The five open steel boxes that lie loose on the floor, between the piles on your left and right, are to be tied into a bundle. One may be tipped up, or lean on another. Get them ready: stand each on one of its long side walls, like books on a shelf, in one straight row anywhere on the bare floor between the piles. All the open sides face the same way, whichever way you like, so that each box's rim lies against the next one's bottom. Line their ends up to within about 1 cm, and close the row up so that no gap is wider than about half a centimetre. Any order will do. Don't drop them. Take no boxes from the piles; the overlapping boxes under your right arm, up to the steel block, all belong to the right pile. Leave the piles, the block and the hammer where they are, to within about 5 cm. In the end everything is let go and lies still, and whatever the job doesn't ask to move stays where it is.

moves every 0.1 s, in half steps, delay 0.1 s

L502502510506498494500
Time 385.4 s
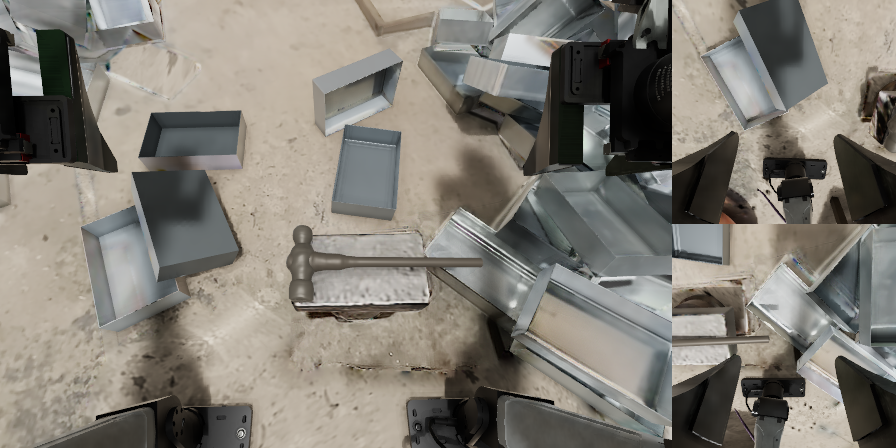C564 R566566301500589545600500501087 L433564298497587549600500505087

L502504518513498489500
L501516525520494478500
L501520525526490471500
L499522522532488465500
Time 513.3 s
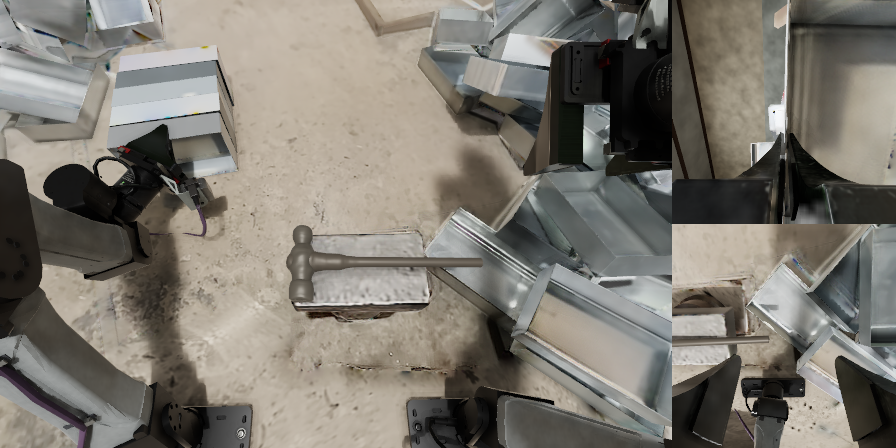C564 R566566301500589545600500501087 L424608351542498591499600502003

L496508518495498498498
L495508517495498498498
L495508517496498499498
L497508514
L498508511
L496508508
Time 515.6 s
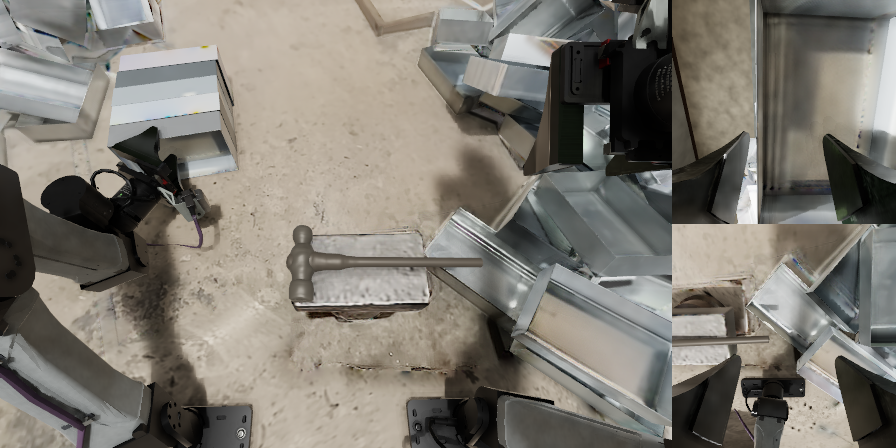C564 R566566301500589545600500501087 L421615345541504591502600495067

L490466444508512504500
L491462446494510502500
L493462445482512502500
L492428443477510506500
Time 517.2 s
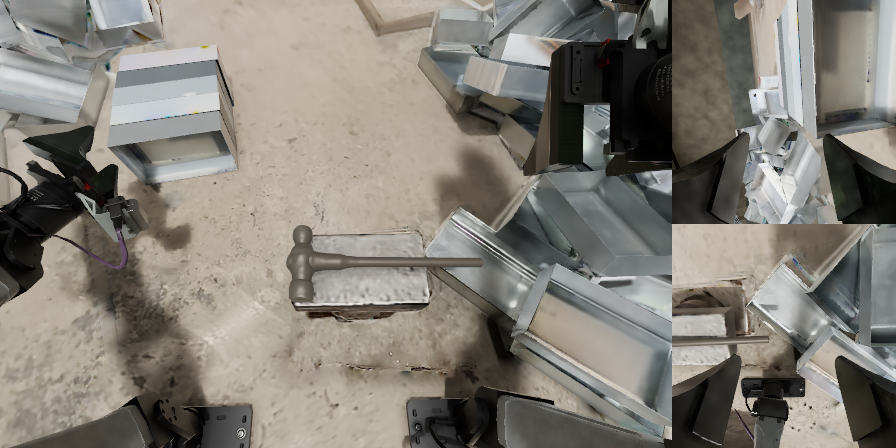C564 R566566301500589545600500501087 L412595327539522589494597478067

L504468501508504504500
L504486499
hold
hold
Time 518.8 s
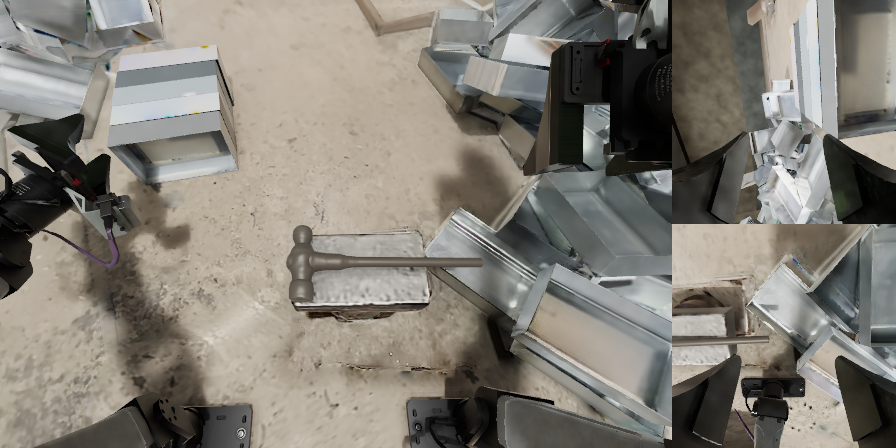C564 R566566301500589545600500501087 L413589327542518589492598484067

done
